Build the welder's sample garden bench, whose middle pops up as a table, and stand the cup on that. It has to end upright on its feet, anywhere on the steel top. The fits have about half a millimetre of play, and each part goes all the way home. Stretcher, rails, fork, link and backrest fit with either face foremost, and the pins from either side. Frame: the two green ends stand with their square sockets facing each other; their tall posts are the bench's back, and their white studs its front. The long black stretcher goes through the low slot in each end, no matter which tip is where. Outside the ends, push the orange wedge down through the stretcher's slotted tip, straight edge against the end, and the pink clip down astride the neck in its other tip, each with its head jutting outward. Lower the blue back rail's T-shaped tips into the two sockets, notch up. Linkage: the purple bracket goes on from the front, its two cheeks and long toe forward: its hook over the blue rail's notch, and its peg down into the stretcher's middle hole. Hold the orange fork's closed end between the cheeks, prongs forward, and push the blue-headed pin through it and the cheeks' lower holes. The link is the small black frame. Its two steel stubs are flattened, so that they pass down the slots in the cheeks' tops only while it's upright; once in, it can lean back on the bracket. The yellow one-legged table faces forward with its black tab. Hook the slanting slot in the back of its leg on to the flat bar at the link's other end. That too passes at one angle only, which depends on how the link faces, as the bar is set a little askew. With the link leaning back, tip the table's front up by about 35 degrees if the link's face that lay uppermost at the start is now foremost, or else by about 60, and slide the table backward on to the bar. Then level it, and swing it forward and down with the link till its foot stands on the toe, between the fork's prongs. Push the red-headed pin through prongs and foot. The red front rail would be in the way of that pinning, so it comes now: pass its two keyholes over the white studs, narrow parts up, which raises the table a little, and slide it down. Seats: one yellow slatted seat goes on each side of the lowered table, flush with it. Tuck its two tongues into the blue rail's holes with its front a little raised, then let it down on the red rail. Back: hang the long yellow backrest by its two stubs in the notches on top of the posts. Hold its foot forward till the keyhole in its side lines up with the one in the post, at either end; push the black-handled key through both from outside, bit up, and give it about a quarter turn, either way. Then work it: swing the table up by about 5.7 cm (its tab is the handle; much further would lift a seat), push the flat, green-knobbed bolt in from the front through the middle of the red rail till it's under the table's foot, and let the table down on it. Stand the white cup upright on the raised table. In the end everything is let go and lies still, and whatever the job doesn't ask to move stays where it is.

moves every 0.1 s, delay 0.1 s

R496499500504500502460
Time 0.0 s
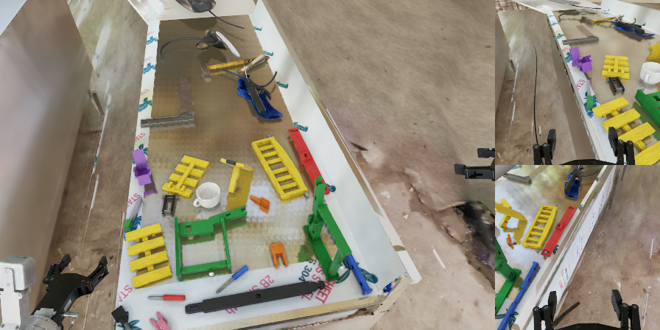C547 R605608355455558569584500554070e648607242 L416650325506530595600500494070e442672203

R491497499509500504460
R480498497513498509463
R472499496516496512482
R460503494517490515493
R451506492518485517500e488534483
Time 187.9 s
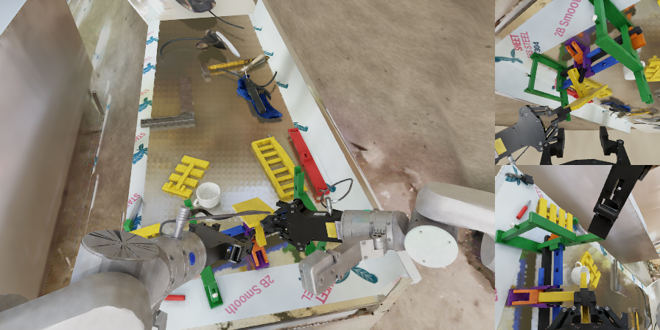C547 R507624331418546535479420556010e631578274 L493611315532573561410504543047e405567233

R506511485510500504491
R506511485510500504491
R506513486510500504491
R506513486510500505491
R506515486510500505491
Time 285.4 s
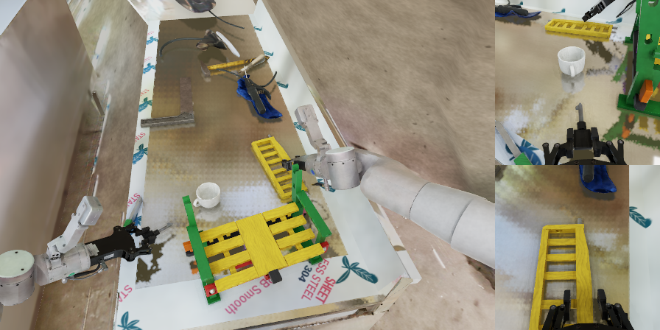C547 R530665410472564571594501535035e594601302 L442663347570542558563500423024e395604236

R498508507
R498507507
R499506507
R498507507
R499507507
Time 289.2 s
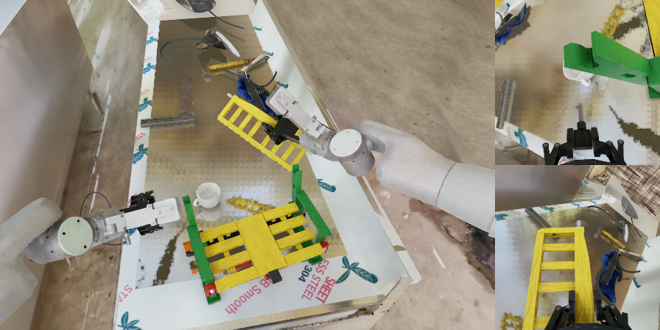C547 R511623406442529576557448563023e600584299 L448651357534562571523568430024e397592238

R484469469521481490490e516491491 L502498482526515507490
R484471465520480490490e516492491 L505498473525519501490
R485476461520481491490 L498497467519518495490
R485477459521481490490 L498493465516519491490
R486484456520481490490 L493487470514517491490
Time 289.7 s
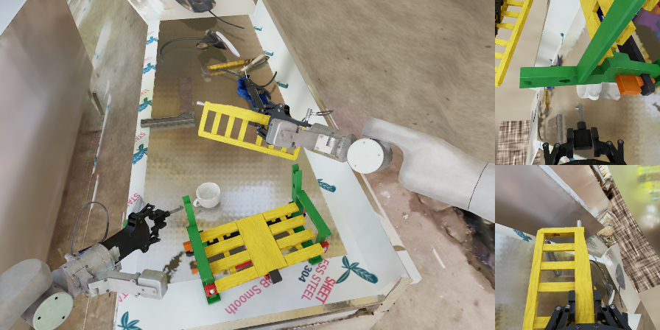C547 R501608388421514559523417551023e607579294 L451645346555528579502594466023e393598225

R488485456520482491490 L492489471510515492490
R490493457517484492490 L495489478508512493490
R491497459515486493490 L497491483506510494490
R494501466511489494490 L505497494503505497490
R496503471509491495490 L511501504
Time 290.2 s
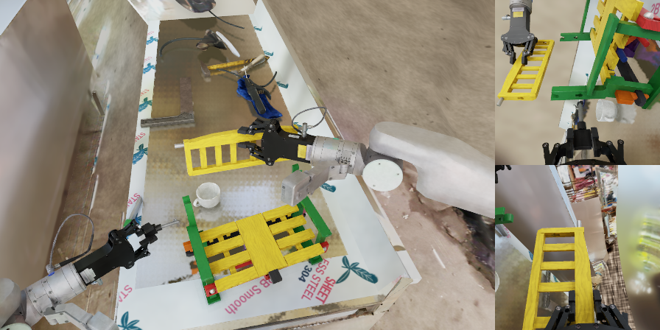C547 R495603367408511538499403526023e611574290 L451639334575507566507598481023e392601220

R499509483505495498490e507506498 L510500503
R501515492e505509501 L504500500
R502512498
R501506499
R501502501
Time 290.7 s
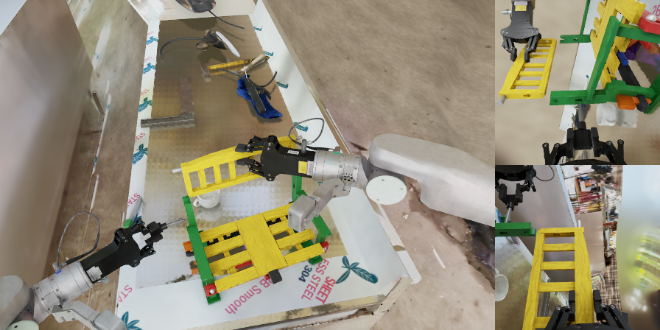C547 R494607359406512531494402518023e614575289 L453639335575507565507598481023e392601222

R501502501
R501502501
R500502501
hold
R501502500
R502502500501500500490
R501504499
R501507499
R501508499
R501508499
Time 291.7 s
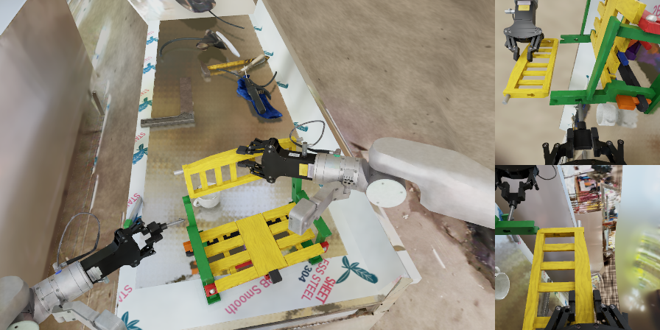C547 R495609359406511531494402517023e614576289 L453639335575506565508598481023e392601222

R500508498
R500508498
R501508499
R501508499
R501509499
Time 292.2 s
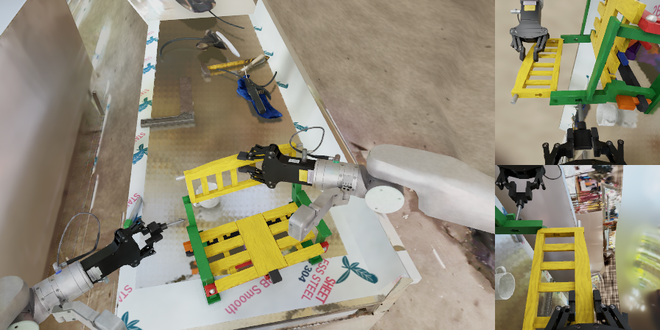C547 R495612358406511531494402517023e614577290 L453639335575506565508598481023e392601222

R500510498
R500511498
R500511498
R501511498
R501511498
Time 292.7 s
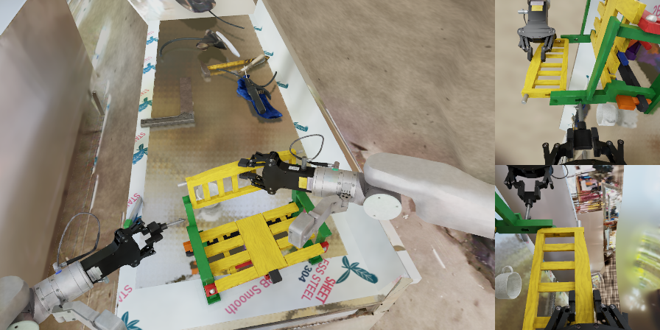C547 R495616358406511532494402517023e614579290 L453639335575506565508598481023e392601222

R500513498
R500514498
R500515497e502510502
R500515497e503511501
R501512497
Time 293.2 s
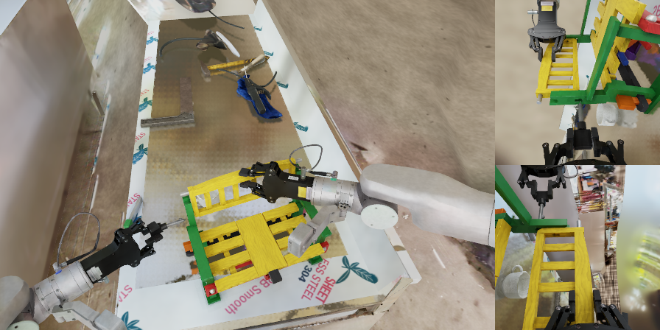C547 R496623357406512531493402517023e614582291 L453639335575506565508598481024e392601222

R501510498
R500508498
R500508499
R500508498
R500509498
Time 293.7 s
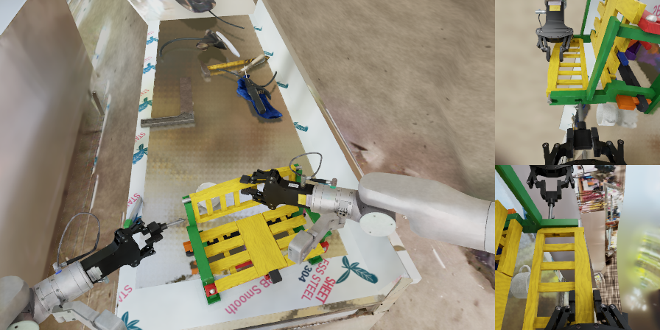C547 R496627356406511532494402517023e615584292 L453639335575506565508598481024e392601222

R500507499
R500505499
hold
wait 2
R499501500498500499490
R499500499497500498490
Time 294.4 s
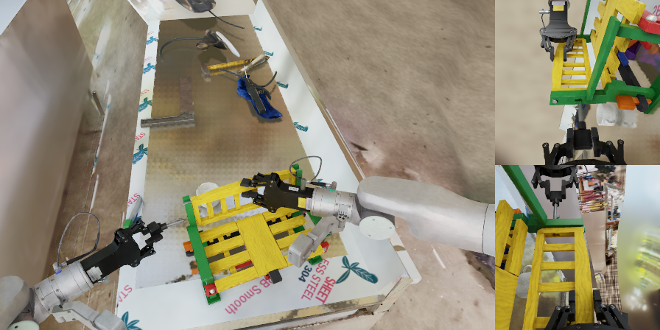C547 R496629355406511532494402517023e615585292 L453639335575506565508598481024e392601222

hold
hold
hold
hold
hold
L500501499499500500490
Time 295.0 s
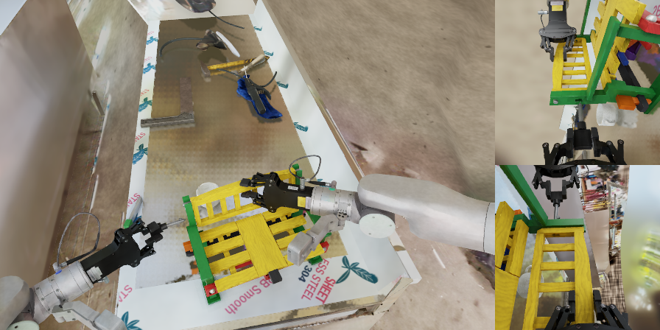C547 R496629355406514531492402519023e614584292 L453639335575506565508598481024e392601222

L502501500
L503501500
L504500501
L505500501
L505500501
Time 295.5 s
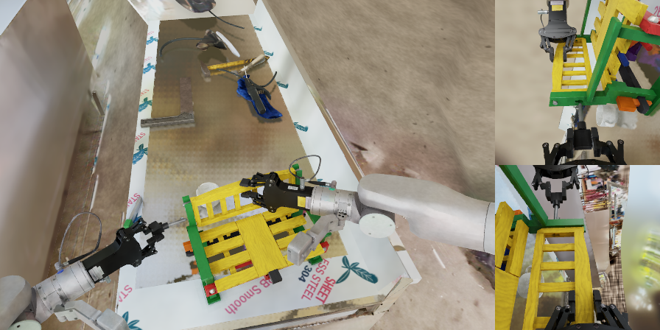C547 R496629355406514531492402520023e614584292 L454639335575507566508598481024e392601222

L504500501
L504500501
L504501501
L503501500
hold
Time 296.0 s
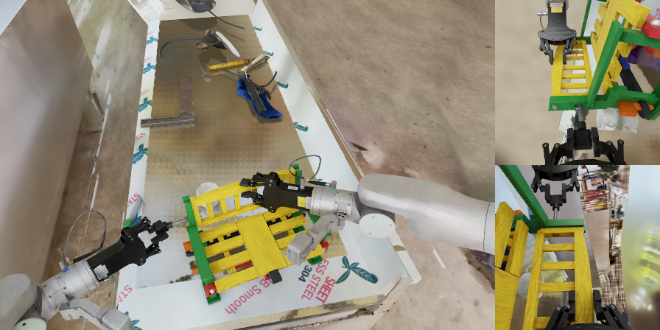C547 R496629355406514531492402520023e614584292 L456639336575507565508598481024e392601223

hold
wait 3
L502500500
L503500501
L505500502
L506500502
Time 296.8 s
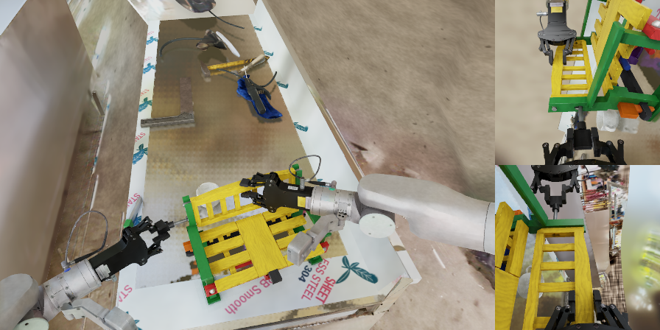C547 R496629355406514531492402520023e614584292 L457639336575507565508598481024e392601223

L506500502
L505500502
L505500502
L505500502
L506500502
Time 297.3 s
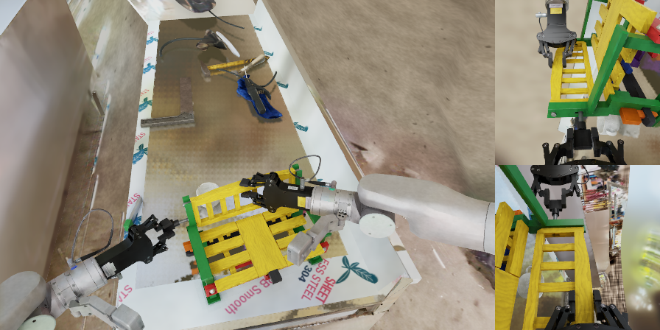C547 R496629355406514531492402520023e614584292 L459639337575507565508598481024e393600225

L507500502
L507500502
L507500502
L507500502
L507500502
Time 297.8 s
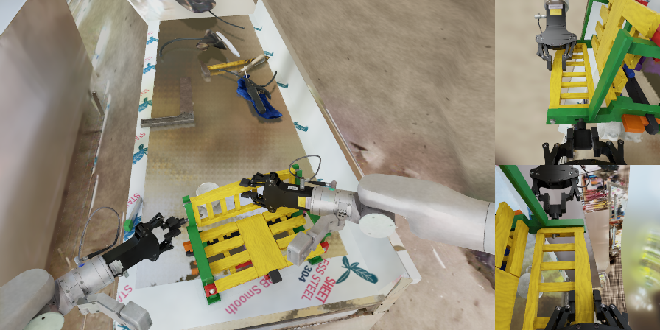C547 R496629355406514531492402520023e614584292 L462639338575507566508598481024e393600227

L505500501
L502500501
hold
hold
L501500500492500498490
L501500500485499495490
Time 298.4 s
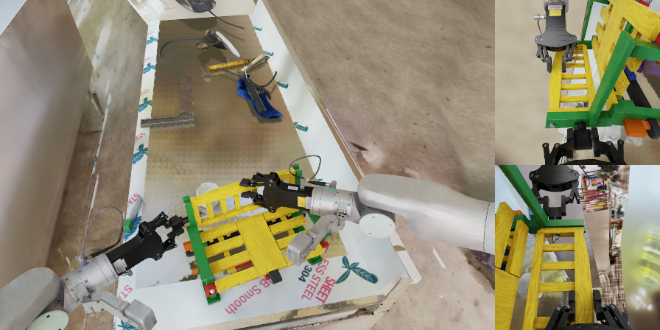C547 R496629355406514531492402520023e614584292 L464639339575508565509597478024e393600228

L500499499484499495490
L500499499484500495490
L500499499485500495490
L499499499485500495490
L499499500484500495490
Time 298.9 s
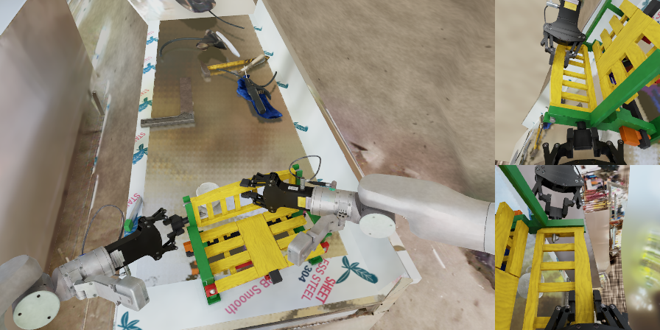C547 R496629355406514531492402520023e615584292 L464639339576519563520585451024e393598227

L500499501484500495490
L500499501484500495490
L499499501484501495490
L499499501485501495490
L500499501485500495490e502500507
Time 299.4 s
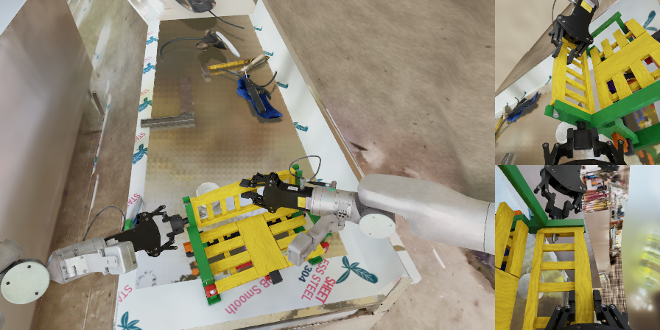C547 R496629355406514531492402520023e615584292 L464638339579528555528563428023e394595230

L500499501484500495490e502500508
L500499501484500494490
L499500501484500494490
L499500501484501495490
L499500502484501495490
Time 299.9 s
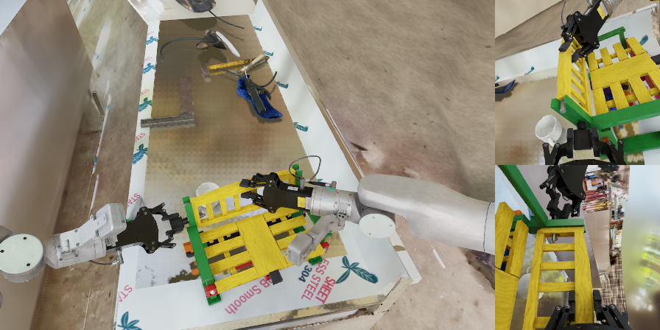C547 R496629355406514531492402520023e615584292 L464638339582534547534538414023e395594233

L500500502484500494490
L500500501484500494490
L500500501484501495490
L500500502484501495490
L500500502484500494490
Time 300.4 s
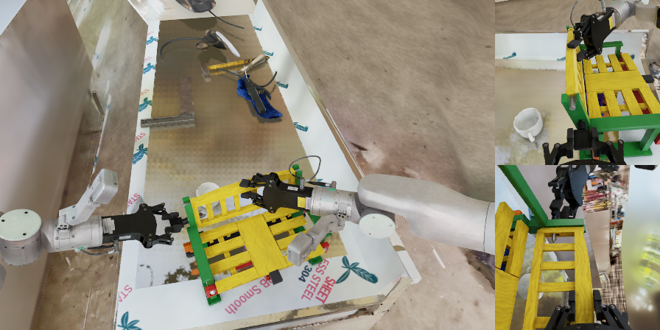C547 R496629355406514531492402520023e614584292 L463638339586537535536506407023e398592240

L499500501484500494490
L499500501484500495490
L500500501491501497490
hold
hold
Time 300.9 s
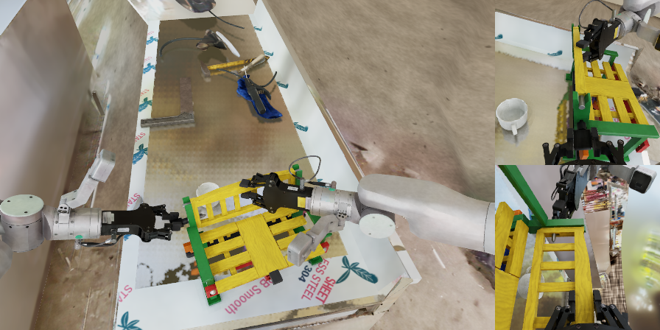C547 R496629355406514531492402520023e614584292 L463638339590536525534478409023e401592247

hold
hold
R500500501500500500516 L500500500500500500520
R500500501500500500516 L500500500500500500520
R500500500500500500513 L500500500500500500517
R499500498
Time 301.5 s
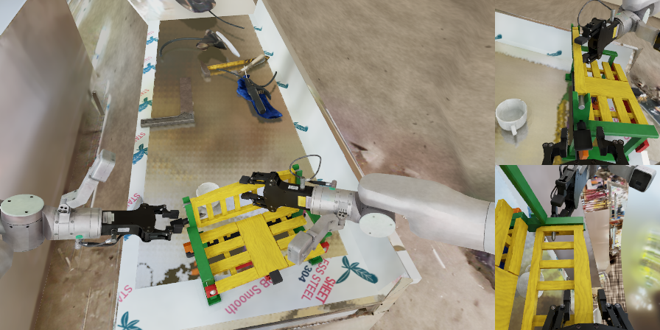C547 R496629356406514532492402520036e615584291 L463638339590536525534478409040e401592247

hold
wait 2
R508499496 L492497499
R516497493 L485494497
R526494492503498498500 L475495499498496503500
R531492490506496497500 L470498500496493505500
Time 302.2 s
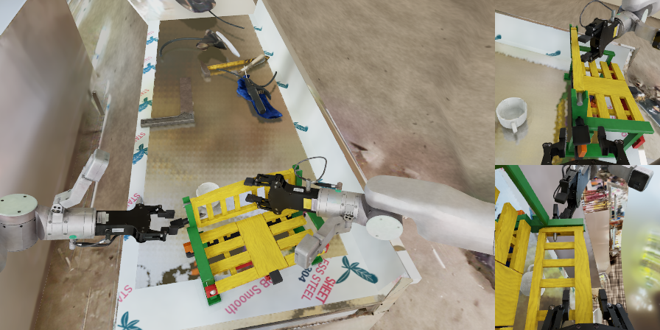C547 R500628353406514530491402519037e618584289 L460637338590537524534477409042e401592246

R528489492513492493500 L470504506493487510484
R523489491520488490500e515499486 L471512510490482514484
R520486494524485487500e511498490 L474515510488480516489
R519487495525484486500 L473519512487478517500
R517485496527484486500 L474520512487478518500
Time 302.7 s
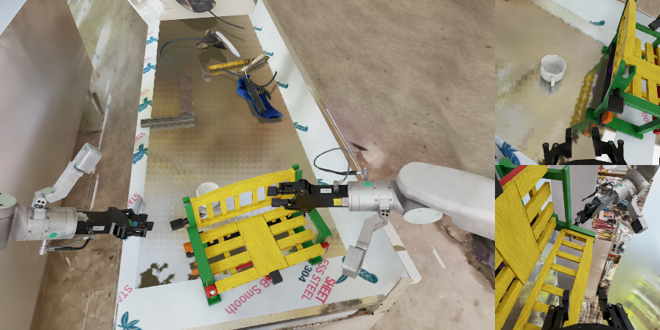C547 R511625346404525514473405484037e625582282 L444644343568561539565474429027e399587240

R516484494527483486500 L474520512486478518500
R516483494527483485500 L477518511487480517500e507496513
R516483494528483485500 L479518510488481517500e509497518
R515483493528482486500 L482516509489483514500
R514483493527482486500 L483515508490486512500
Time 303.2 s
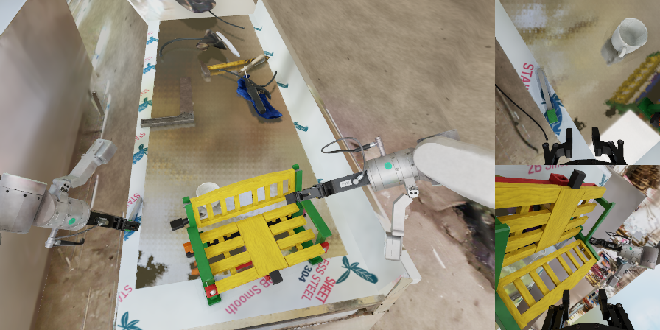C547 R520620342412548502464437431037e626576280 L431654348528587540593486466026e402584245

R513484493525484486500 L485512507492488511500
R512485493524485486500 L488511504493490510500
R510486492522486488500 L491508503494493507500
R509487493519487490500 L491507503495494506500e514491514
R508490494516489491500 L494504502498496504500e510491508
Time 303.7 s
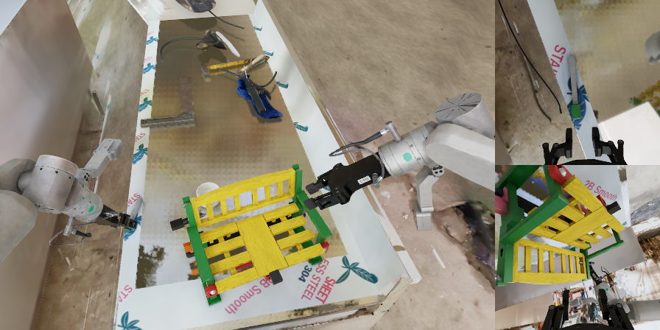C547 R527615339425566503476477406037e626570276 L425659351508594532599497484026e408582254

R507493495513491492500 L496500501
R505494495510493494500 L498499500
R504495497508494496500e503500496
R503497498504497498500e502502499
hold
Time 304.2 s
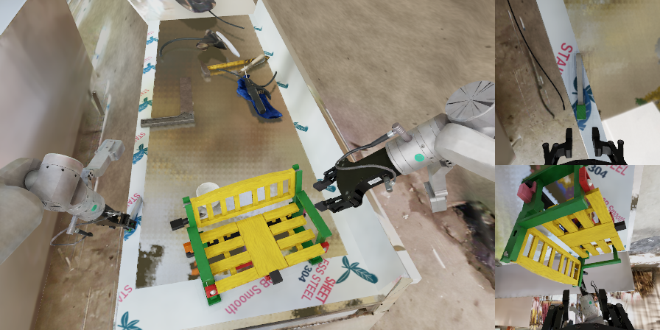C547 R530612337434575508490502400037e626567273 L423661351503595530599500488026e411580256

hold
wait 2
L500505502
L501511505
L501515505
L501515505
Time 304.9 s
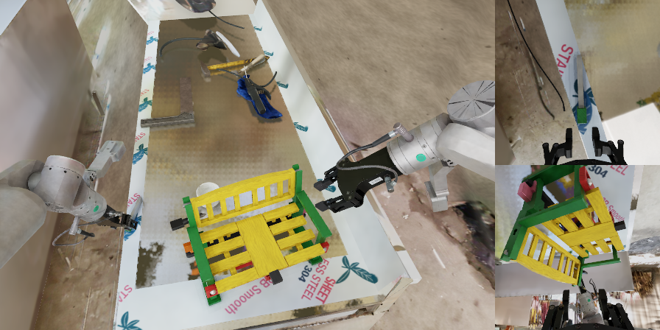C547 R531612336434574508491502400037e627567273 L423662352503595531599501488026e411580257

L501514504
L501514504
L501514504
L500514504
L500509502499500499474
